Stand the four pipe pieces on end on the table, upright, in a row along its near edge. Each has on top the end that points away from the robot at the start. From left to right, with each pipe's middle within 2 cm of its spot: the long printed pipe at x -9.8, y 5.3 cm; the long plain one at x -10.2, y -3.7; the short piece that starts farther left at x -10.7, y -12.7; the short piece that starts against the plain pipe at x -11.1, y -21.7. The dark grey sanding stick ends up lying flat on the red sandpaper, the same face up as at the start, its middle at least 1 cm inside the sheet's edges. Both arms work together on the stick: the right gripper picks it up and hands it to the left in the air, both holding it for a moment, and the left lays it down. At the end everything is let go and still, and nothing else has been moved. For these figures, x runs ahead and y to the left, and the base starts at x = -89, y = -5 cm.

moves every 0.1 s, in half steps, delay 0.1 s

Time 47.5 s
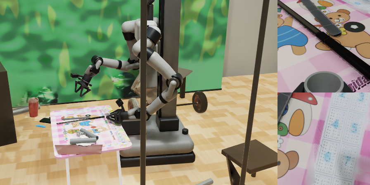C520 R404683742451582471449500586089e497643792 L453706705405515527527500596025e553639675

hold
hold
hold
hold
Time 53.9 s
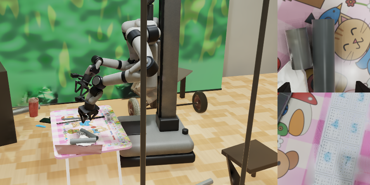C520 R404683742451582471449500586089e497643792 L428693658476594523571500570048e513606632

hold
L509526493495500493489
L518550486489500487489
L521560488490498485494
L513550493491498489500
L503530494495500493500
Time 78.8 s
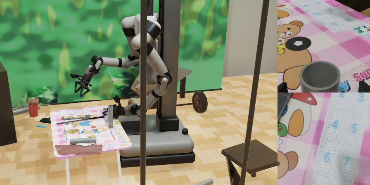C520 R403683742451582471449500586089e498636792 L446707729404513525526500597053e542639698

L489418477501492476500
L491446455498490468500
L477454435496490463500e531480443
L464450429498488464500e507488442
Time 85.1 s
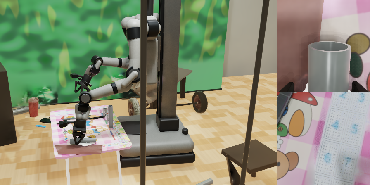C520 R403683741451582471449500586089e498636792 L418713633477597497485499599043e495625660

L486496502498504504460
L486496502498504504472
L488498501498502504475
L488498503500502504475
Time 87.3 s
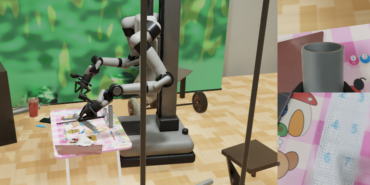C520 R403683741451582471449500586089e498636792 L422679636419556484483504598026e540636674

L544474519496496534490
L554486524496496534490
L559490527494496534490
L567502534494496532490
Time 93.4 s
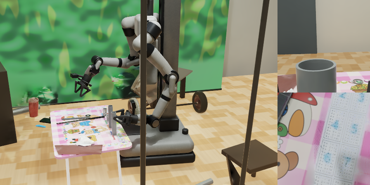C520 R403683741451582471449500586089e498636792 L464680662406472481479503598066e553635689

L508462501494516483500
L497460506492522479500
L488466503487528476500e514414292
L479480512483538472500e477406284
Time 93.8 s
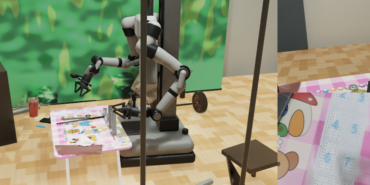C520 R403683741451582471449500586089e498636792 L465673661403479489487507599066e563627680

L475486509481542472500e451406315
L475490511481540472500
L477492507485534474500
R502496500 L479486506485532474500
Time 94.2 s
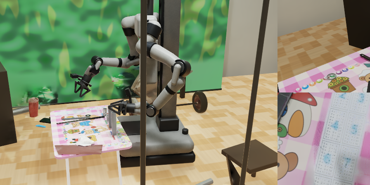C520 R403684742451583472449500586089e498635792 L460670662402498518517518597067e554609645

R502496498 L475488507485534476500e416410414
L475494505483532474500
Re502486498 L470496513483532474500e402416446
L466492518483532476500e399418454
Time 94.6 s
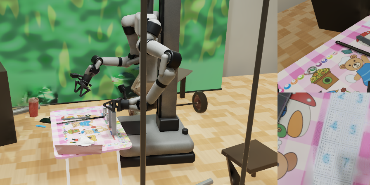C520 R403683742451582471449500586089e498633792 L456669665409516539541521589067e539594632

L450488518482534480500
L433486518480534484500
L437500525482530482500
L443506540484530480500
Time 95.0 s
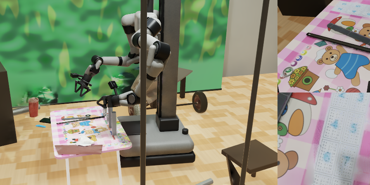C520 R403683742451582471449500586089e498632791 L448668670422531555562523575067e528586627

R495512509500510496489 L441510541486524480494
R490522519501520490489 L438506545488522482494
R489518523503520490494 L452504535493516487500e530560522
R487514523505520493490 L451506537493516489500e525572529
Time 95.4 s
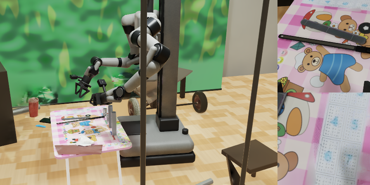C520 R402686743453584475456502590078e498633787 L435669679440546565579520559060e528592630

R487516523503520490489 L457520543492516485500
R487518527503522490494 L456522551492516483500
R487516527505522491489e491508455 L435508539491514489493
R487514521505520491489e491506453 L431506538491516491493
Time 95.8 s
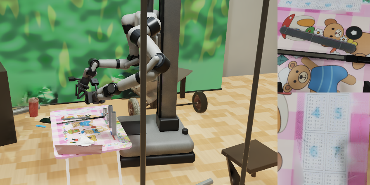C520 R400690747455588483469502595062e496634780 L427673689454555569587514547058e526604636

R490514519503520490494 L438512545491516489500
R496512514501514494500 L458508529493510491500
R492510519503514494489 L455504527493510491500
R489514523505518493489 L454516533491514487500
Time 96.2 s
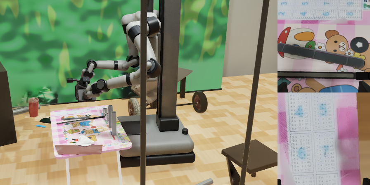C520 R399693748458590487478504597053e495634773 L419675697463560571592511538053e517611642

R489516525505520491494e483498456 L447516544491516487500
R490504517503514494500e486498462 L456504533495510491500
R491502509500510496489 L461502522495508493492
R495506509501510494489 L472510519493508491492
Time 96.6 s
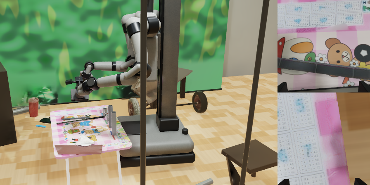C520 R398697752462592494488502599042e492634767 L410678704475564572596507528051e505614648

R494508515503510494494 L475512521493506491500
R492502515502510496500 L478504520495506493500
R494500513502508496500e491498475 L482506512497504494500
R494500513502506498500e495498475 L487508507497502494500
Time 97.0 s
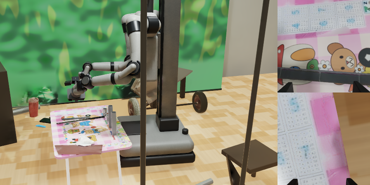C520 R397698753464593496494502600032e490633763 L406679709481567571597504522045e498615652

R498502504500506498500 L489508507497502494500
R500504504 L491506509497504494500
R499502510502506496500 L489504507497504494500
R499502512502506496500 L489504507496502496500
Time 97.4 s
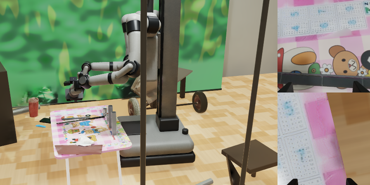C520 R397699754466594497497502600032e489632760 L403680711486569571598501519045e494615655

R499500510 L493504505
R495496509 L500504502
R497496510 L502504496
R499498510e501502492 L503504494
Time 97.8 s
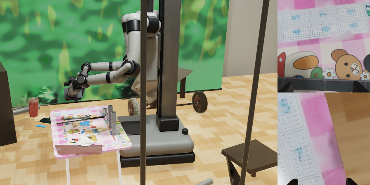C520 R397700754467594497498502600032e488631759 L402680712486569571598501519045e492615656

R499498510 L503504494
R500498504 L502504496
R500496502 L502502496
R502498504
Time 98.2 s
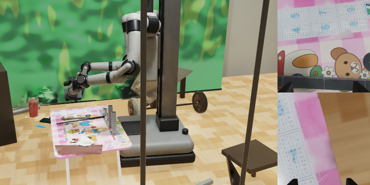C520 R397700755467594499499500600032e488631758 L402681712486570570598500519045e492615656

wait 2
B498503503
B495507505
B491511507
B489513507
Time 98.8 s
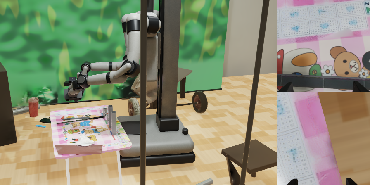C520 R397700755467594499499500600032e489631758 L402681711486570570598500519045e493615655

R498496498 B488514508
R498496498 B487514508
B487515508
B487515508
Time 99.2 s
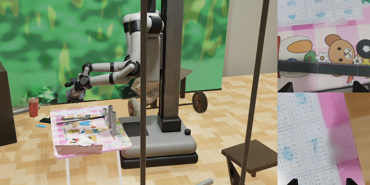C520 R400700749467594498497501600032e491631754 L406681705485570570598500521045e497615652

B487515508
B487515508
B488514508
B488514508
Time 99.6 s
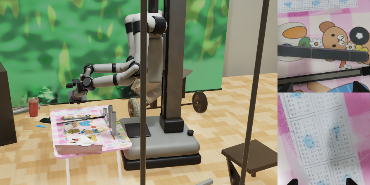C520 R403700743467594498495501600032e494631750 L410681700484570570597500522045e502615648

B488514508
B487514508
B487514508
B487515508
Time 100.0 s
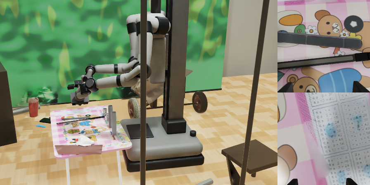C520 R406700738467594497494501600032e498631746 L414681695483570570597500524045e507615644

B487515508
B487515508
B487514508
B488514508
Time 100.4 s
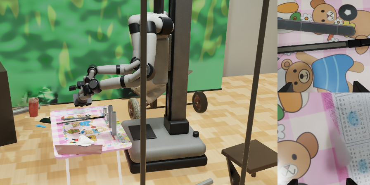C520 R410700732467594497492501600032e501631741 L419681689481570569597500526045e513615640

B488514508
B488514508
B488515508
B487515508
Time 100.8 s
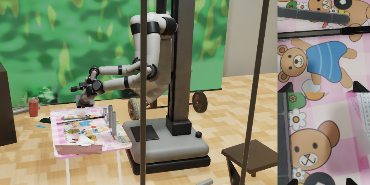C520 R413700727467594496490501600032e504631738 L423681684480570569596500527045e517615637

B487515508
B487514508
B487514508
B491510505
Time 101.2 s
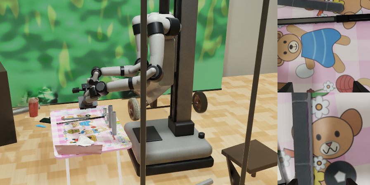C520 R418700721467594496488501599032e508631734 L428681678479570569596500529045e523615633

B494507503
hold
hold
hold
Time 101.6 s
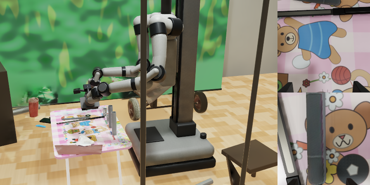C520 R419700719467594495488501599032e510631732 L429681676479570568595500530045e525615631

hold
R498504500
R498510500
R498512500
R498512501
R494510501
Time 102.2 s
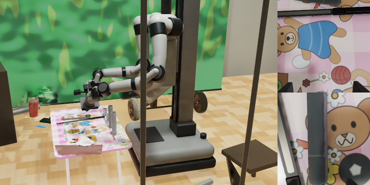C520 R419702719468595495488501599032e509631732 L429681676479570568595500530045e525615631

R496510499
R496512499
R496512499
R496510499
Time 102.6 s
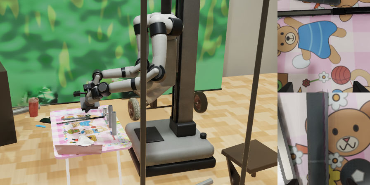C520 R419704719468594495488501599032e508630732 L429681676479570568595500530045e525615631

R496510501
R496512501e494492488
R496510501e495494487
R497510493
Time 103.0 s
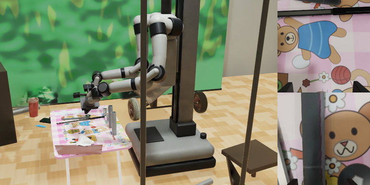C520 R418707719467594496488500599032e507630731 L429681676479570568595500530045e525615631

R496512493
R496512499
R496510499
R495510497
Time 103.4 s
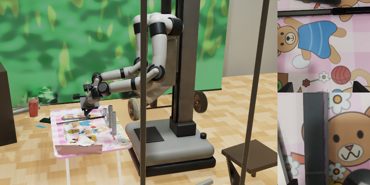C520 R418709719468595496488500599032e506629730 L429681676479570568595500530045e525615631

R496510499
R498510501
R498512500
R498512500
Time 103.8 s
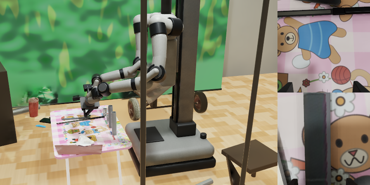C520 R417712718468594495488501599032e504628730 L429681676479570568595500530045e525615631

R498510500
R498510500
R498508500
R500508502
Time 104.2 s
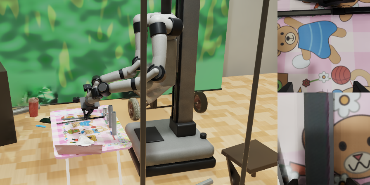C520 R417714718468594495488501599032e503628730 L429681676479570568595500530045e525615631

R498506501
R500510502
R500500500
R500500500
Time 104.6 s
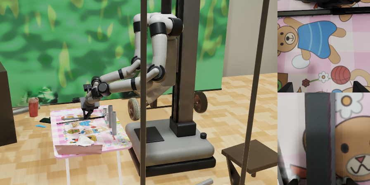C520 R416714717467594495488500599032e502627730 L430681676479570568595500530045e525615631

hold
R504502501
R504502501500500498467
R504504501500500498467
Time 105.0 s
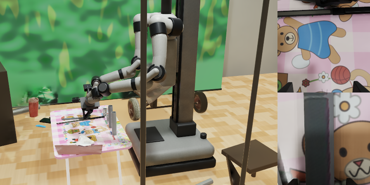C520 R416714718467594496488500599026e502627730 L430681676479570568595500530045e525615631

R502500500500500498481
R504502501500500498483
R502500500500500500483
R502502500500500500483
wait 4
R500472500500494500490
R502444500500490498490
R496436499500482502490
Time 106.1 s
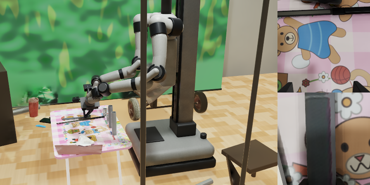C520 R418710717469595494485501599018e504628732 L430681676479570568595500530045e525615631

R495446503500478502490
R497464505501472502490
R499478506502466500490
R499482504502462500490
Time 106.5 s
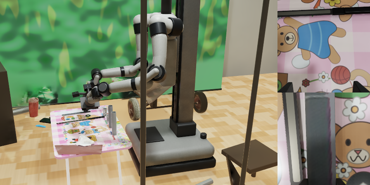C520 R418704716470595488469502595018e506630738 L430681676479570568595500530045e525615631

R491476504501462504490
R492476500499462504490
R496480499500462502490
R494480499500462502490
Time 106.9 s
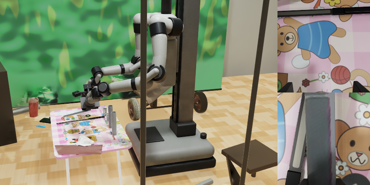C520 R419701717474595482446502584018e503630752 L430681676479570568595500530045e525615631

R493476496499460504490
R493476496499460504490
R495478495500462502490
R495478495500462502490
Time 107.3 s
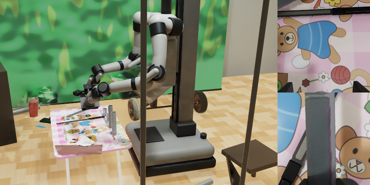C520 R418699717479595475425501566018e499625763 L430681676479570568595500530045e525615631

R495478495500460502490
R499480498500462500490
R500482500500462500490
R499482498500460502490
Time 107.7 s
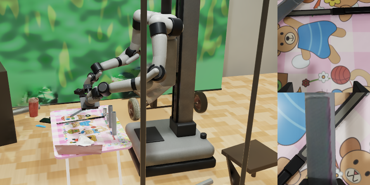C520 R418695715488594468409502541018e493619771 L430681676479570568595500530045e525615631

R498482500500460502490
R498482501502462500490
R498482501502462500490
R499480498500460502490
